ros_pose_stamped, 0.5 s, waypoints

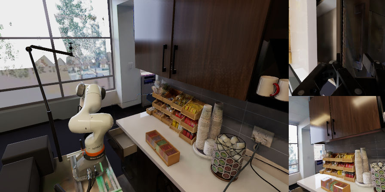R 161 501 -9, 80 -19 -57, -59 -4 -81, 49. Camera -129 -869 929, 46 81 -36, 87 -50 0
pose: {position: {x: 0.1606, y: 0.5010, z: -0.0087}, orientation: {x: -0.608, y: 0.646, z: -0.385, w: 0.253}}
gripper: {position: 0.0487}

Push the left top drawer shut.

pose: {position: {x: 0.1816, y: 0.5144, z: -0.0987}, orientation: {x: -0.569, y: 0.618, z: -0.440, w: 0.318}}
gripper: {position: 0.0483}
